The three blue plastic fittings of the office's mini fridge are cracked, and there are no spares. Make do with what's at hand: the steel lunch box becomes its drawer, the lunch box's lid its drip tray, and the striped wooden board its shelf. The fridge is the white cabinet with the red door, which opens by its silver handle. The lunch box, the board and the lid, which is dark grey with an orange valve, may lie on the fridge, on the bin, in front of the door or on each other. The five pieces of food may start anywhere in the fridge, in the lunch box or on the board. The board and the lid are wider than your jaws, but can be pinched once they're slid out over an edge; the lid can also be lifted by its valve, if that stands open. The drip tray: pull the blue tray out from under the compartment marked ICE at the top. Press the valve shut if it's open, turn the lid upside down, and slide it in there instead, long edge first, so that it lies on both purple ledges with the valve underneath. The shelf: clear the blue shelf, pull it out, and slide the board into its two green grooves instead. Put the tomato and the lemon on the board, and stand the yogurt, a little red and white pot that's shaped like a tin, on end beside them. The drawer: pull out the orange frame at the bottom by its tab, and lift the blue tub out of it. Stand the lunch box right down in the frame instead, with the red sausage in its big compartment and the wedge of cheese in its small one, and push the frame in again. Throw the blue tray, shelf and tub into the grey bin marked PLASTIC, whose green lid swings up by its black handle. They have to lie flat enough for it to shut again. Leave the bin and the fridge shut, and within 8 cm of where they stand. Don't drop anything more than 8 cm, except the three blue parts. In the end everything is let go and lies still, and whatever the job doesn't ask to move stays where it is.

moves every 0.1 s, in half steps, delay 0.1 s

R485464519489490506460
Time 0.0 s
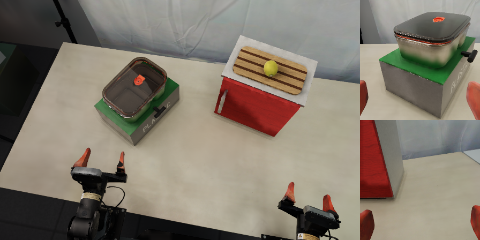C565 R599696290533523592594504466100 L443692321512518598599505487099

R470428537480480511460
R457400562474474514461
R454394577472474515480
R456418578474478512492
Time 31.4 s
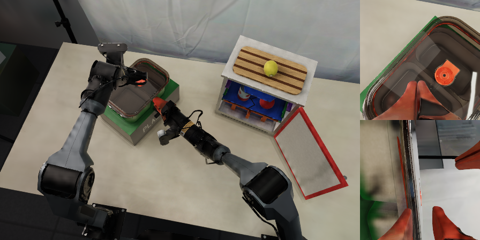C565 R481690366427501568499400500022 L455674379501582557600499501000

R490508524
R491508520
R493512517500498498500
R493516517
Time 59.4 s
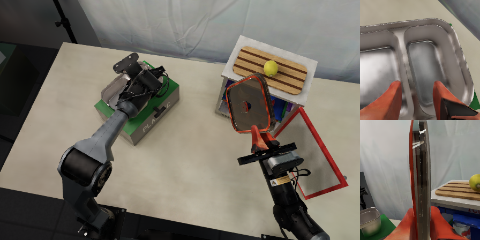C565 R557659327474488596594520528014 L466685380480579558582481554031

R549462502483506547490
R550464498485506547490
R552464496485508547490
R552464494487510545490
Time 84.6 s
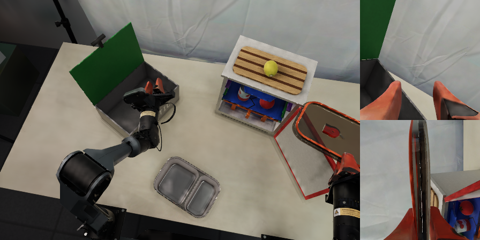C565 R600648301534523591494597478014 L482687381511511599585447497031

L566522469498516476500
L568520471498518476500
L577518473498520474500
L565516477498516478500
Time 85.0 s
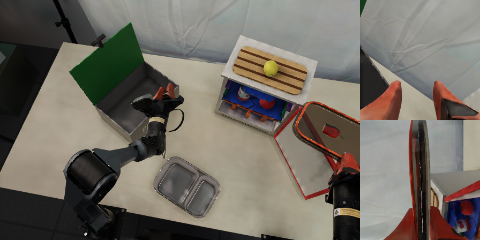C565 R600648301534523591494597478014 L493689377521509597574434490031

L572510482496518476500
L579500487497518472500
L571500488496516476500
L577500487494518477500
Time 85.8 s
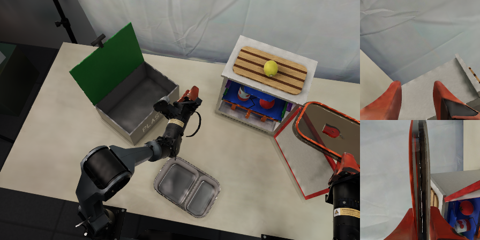C565 R600648301534523591494597478014 L515688375540504592548414483031

L578506483491520479500
L582506478489520480500
L585506476488522478500
L575506475489520482500
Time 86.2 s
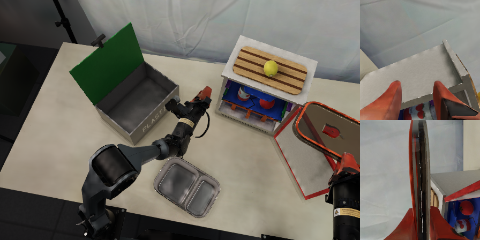C565 R600648301534523591494597478014 L527687374549502587533407483031

L579506473489520480500
L584506470486522478500
L576508471489520482500
L578508467487522482500
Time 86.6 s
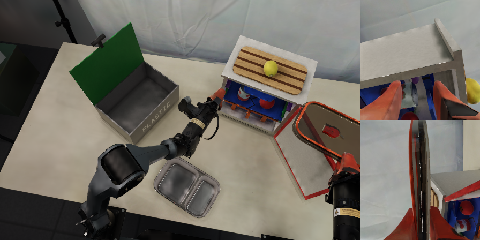C565 R600648301534523591494597478014 L539687371557500582518403487031

L575508465487520482500
L571508466487520482500
L550508471490514489500
L542508475493512493500
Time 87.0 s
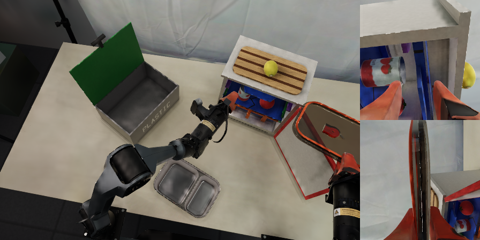C565 R600648301534523591494597478014 L549687367564498577507401492031

L539508475493512495500
L540510475493512495500
L537510476493512495500
L531510479495510497500
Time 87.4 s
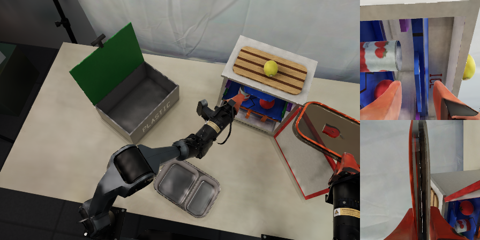C565 R600648301534523591494597478014 L554687365568498574502400495031

L527510479495508497500
L527510479496508499500
L527508479496508499500
L527508479496508499500
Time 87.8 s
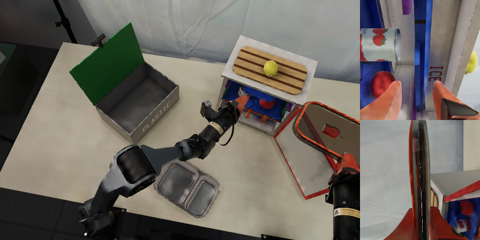C565 R600648301534523591494597478014 L557687364570497572498400498031

L519508483498506498500
L514510486
L510510488
L510508488
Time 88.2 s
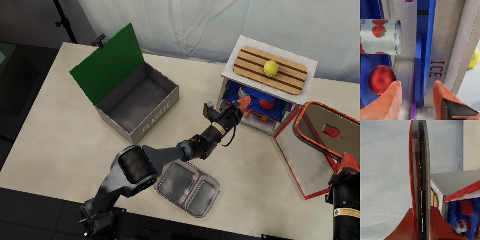C565 R600648301534523591494597478014 L558687363571497571497400499031

L508506489
L507504491
L503502493
hold
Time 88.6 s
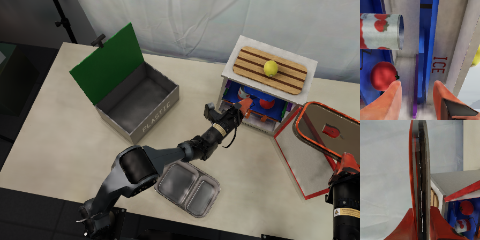C565 R600648301534523591494597478014 L559688362571498570497400500031

hold
hold
hold
hold
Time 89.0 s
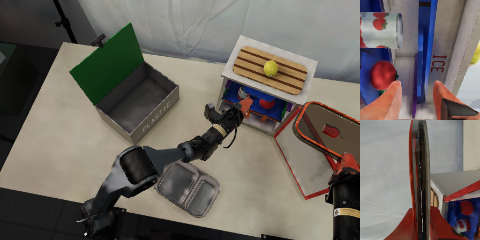C565 R600648301534523591494597478014 L560687362571497570497400499031

L517500515
L529498528
L536496533
L524496522
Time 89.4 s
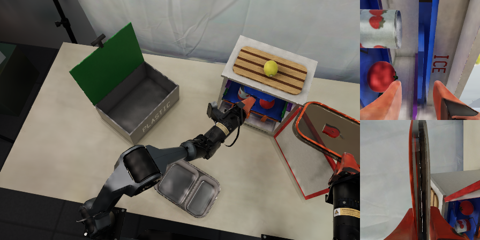C565 R600648301534523591494597478014 L564687364572497569497400498031

L518496523
L514496524
L514496526
L510498525
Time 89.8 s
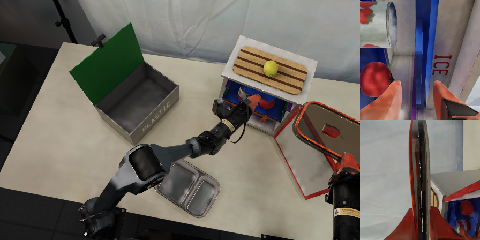C565 R600648301534523591494597478014 L568687366573497569498400497031

L510498523
L508498523
L508496523
L506496523
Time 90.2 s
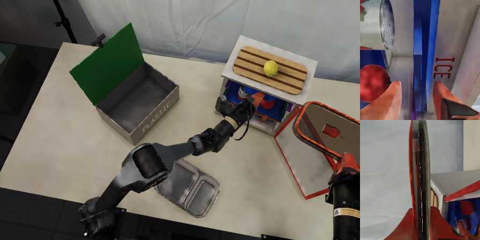C565 R600648301534523591494597478014 L570687368573497568498400497031

L501498518
L496498515
L494498513
L494498511
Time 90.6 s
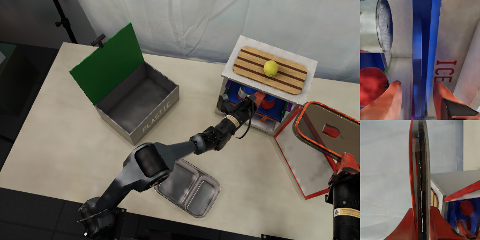C565 R600648301534523591494597478014 L571687369573497568499400497031

L494498511
L494498511
L495498509
L497498507
hold
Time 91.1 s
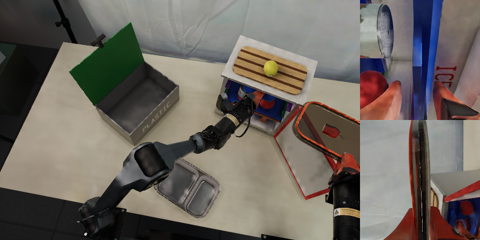C565 R600648301534523591494597478014 L570687370572498569498400499031

hold
hold
hold
L500500500500500502468
L500500500500500502468
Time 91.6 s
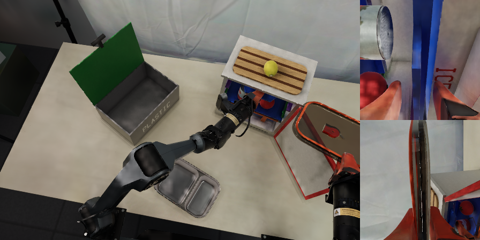C565 R600648301534523591494597478014 L570687370572498569498400499018

L500500500500500502483
L500500500500500500495
L500500498500500500495
L500500500500500500495
L487500472
L475500445
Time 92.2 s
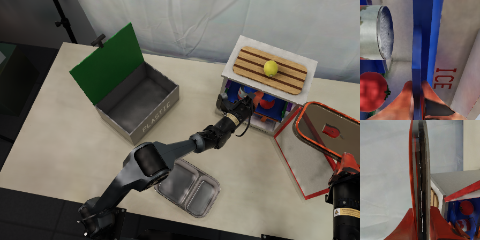C565 R600648301534523591494597478014 L570687370572498570499400499006

L472502442
L471502432
L468502426
L471502434
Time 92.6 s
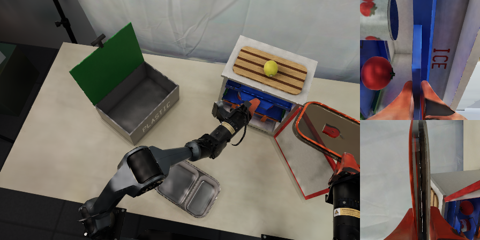C565 R600648301534523591494597478014 L565687360572498570499400499006

L470502430
L467502424
L471502432
L468502430
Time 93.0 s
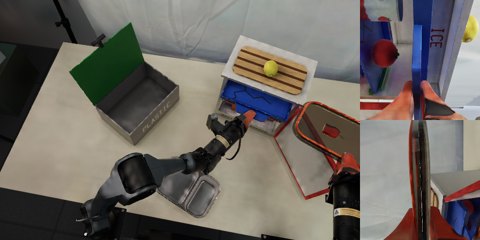C565 R600648301534523591494597478014 L560687349572498570498400499006

L465502425
L471502432
L459496438500500502495
L446492442503500504495
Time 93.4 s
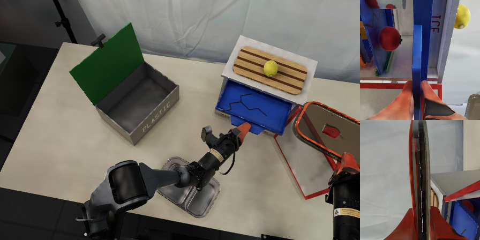C565 R600648301534523591494597478014 L555687338572498570499400499006

L449490452
L437480476508496501495
L426460494514492498495
L415448502518492497495
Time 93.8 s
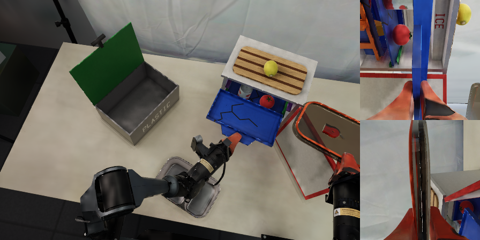C565 R600648301534523591494597478014 L545688332571502570504400499006

L436454504516494497495
L434458503516494497495
L428460496518496499495
L416460494518496501495
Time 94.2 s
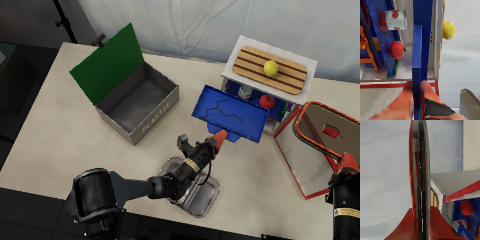C565 R600648301534523591494597478014 L533684333568500573506400495006

L438464494516498499495
L438466492516496499495
L431470489518496501495
L417470489518494501495
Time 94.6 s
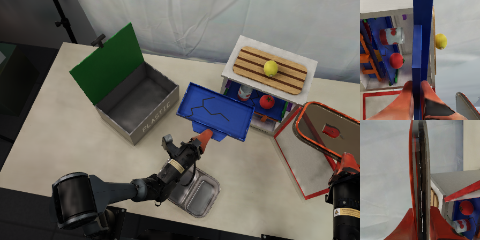C565 R600648301534523591494597478014 L522681332566498575509401490006

L436472492516496499495
L438474504514490498495
L431476513512484498495
L420478521512478498495
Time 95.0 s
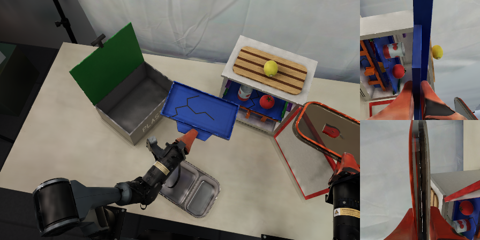C565 R600648301534523591494597478014 L510680333562496578511402486006

L422480541507468495495
L429484560503460491495
L450484551503468491495
L461486557498466490495
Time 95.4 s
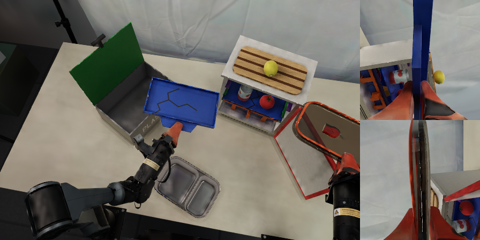C565 R600648301534523591494597478014 L499680341546496588512401489006

L466490566496462488495
L464496577494456487495
L458504578492454487495
L455508572490452487495
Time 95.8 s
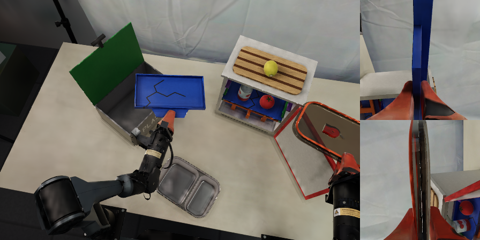C565 R600648301534523591494597478014 L493681352526500597508400498006

L453512569490452486495
L452518563490452486495
L451524559490454486495
L450528553488454486495
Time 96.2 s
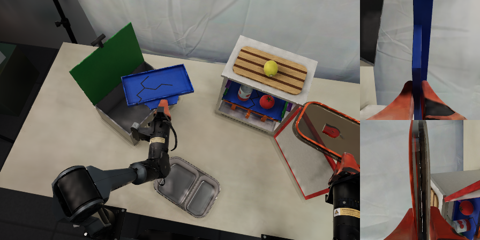C565 R600648301534523591494597478014 L486686363500508600499400508006

L449532549488454486495
L451536545488454486495
L452542540486454486495
L453546534483460485495
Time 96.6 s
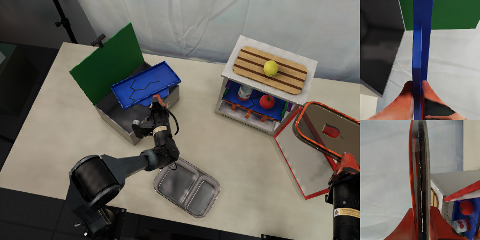C565 R600648301534523591494597478014 L479693371476519595487402516006

L458546529483468485495
L465542524486478486495
L477536520486488488495
L485530517488496490495
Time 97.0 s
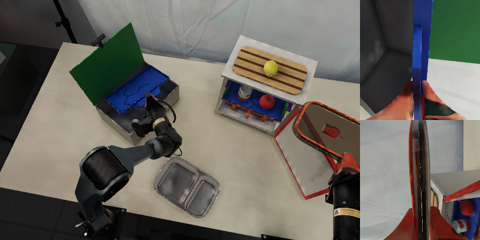C565 R600648301534523591494597478014 L473701374464531588475406523006

L488524514490498491495
L492518513493500493495
L494514511495500495495
L494510511497500494495
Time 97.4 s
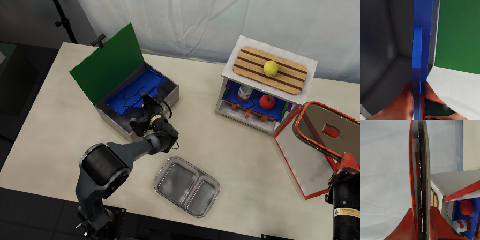C565 R600648301534523591494597478014 L471706376465538586470409529006

L494510511497500494495
L494510511497500494495
L495508509497500494495
L495504507
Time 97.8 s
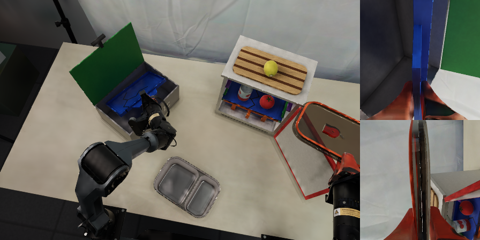C565 R600648301534523591494597478014 L470708377467542584467411532006

L495500505
L497496505
L497496505
L497494505
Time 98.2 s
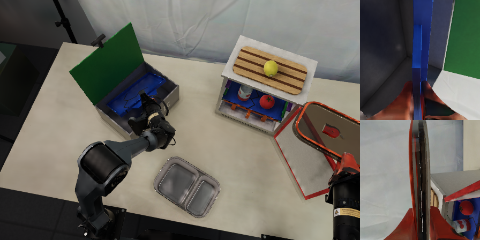C565 R600648301534523591494597478014 L470709377467543584466412532006

L497494505
L497494505
L496496503
L496496503
L496496503
L498496502
L498496502
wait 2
L498498500501500504531
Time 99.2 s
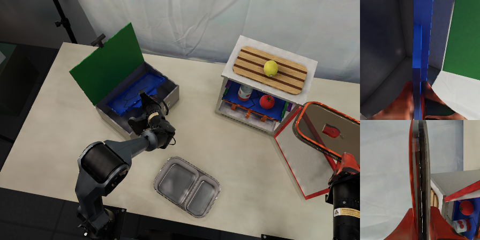C565 R600648301534523591494597478014 L470708378467543584465412532006

L498498500501500504531
L500500500500500502522
L508508497
L507510495
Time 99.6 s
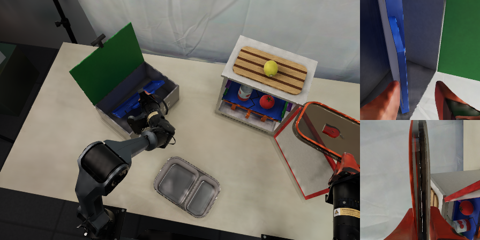C565 R600648301534523591494597478014 L469707378465540585468410530035

L507508495
L507508495
R480504513500490502490 L516494471
R460510527503480506490 L523482445497502496500
R448512539506472509490 L528470426
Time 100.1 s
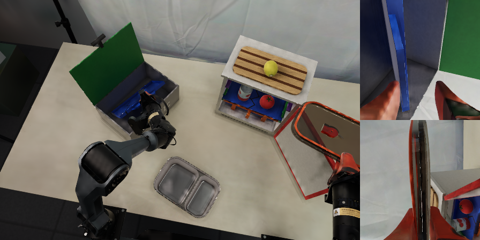C565 R598648302530522593495597478014 L472706375467542585467411531035

R440514542506470513490 L525464421502508502500
R434514543507468515490 L523466419505514503500
R435512539509470515490 L522470425507518503500
R432512540511470516490 L524470427511524502500
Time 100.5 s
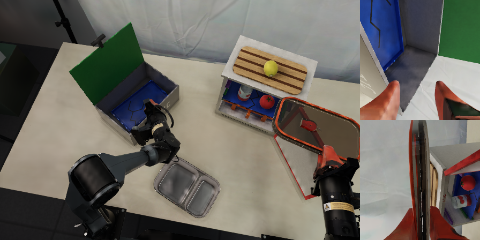C565 R588651308512521597491598480014 L477700363473540588470410531035

R424512541511468520490 L524470427514530502500
R440508532509476517490 L518478446512524502500
R438510530510476523490 L518478446512528500500
R432512531513476528490 L519478440514532500500
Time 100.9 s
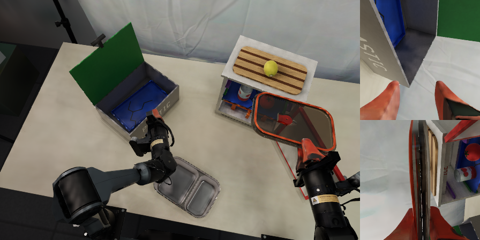C565 R578653313496516599486598483014 L481697353487534593475408530035

R445510525510482525490 L514482451512526500500
R441510524508482527490 L512486451512528498500
R433512523508480527490 L512486447512530498500
R438512520508482525490 L510488452510528498500
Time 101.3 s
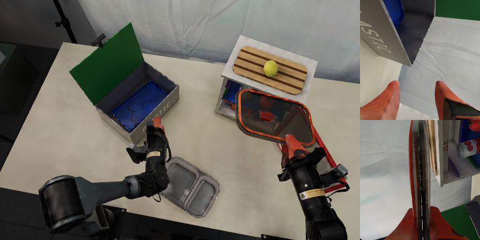C565 R568656317481510598476596485014 L484695344503529596480406529035

R437516523506484523490 L511490456510526498500
R434520527505484519490 L509490456510526498500
R428524530505484519490 L508492452510528498500
R433534533504490512490 L515492453510530498500
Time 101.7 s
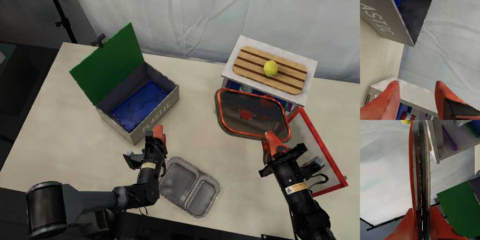C565 R556660321469506595466593483014 L486693337518524595483405528035

R437540537503496504490 L521492454510530498500
R444544542 L525492455510530498500
R452554542498506490490 L538490459511528502500
R458558537499510484490 L551488463513528506500
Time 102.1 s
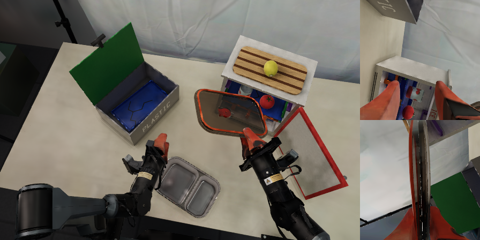C565 R545669327466508594468593481014 L491692330534520592488404526035

R459562537500512478490 L561486466513526508500
R469556532502514477490 L572486470514524510500
R476548524502514477490 L575484475514520512500
R483540519503512479490 L570486480512516512500
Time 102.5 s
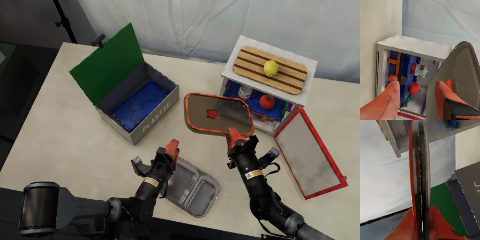C565 R538681332472514595480596480014 L502691325546517587495402521035

R486534516503510481490 L558488484512512510500
R494518511502508489490 L537492490509508507500
R493516507502506489490 L519496495505504505500
R495516507502506488490 L506496499
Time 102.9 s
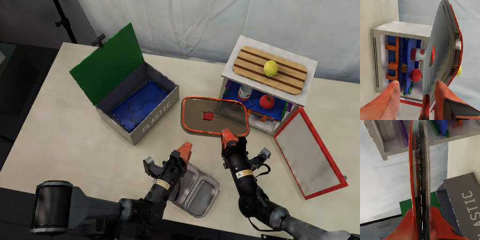C565 R536687333476516596488597480014 L509690323549515586500402518035

R495518507502508488490 L504496499
R497516505502506488490 L502500498
R497514505502506489490
R497512505502506489490
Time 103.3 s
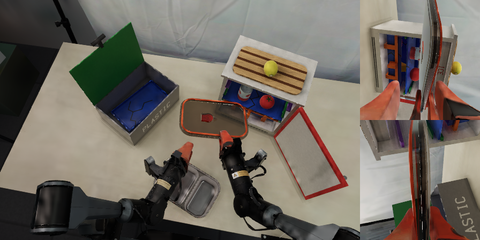C565 R536690333479518596495598480014 L509689323550515585501401517035

R497512505503506491490
R499512504503506491490
R501506504503504493490
R501500504
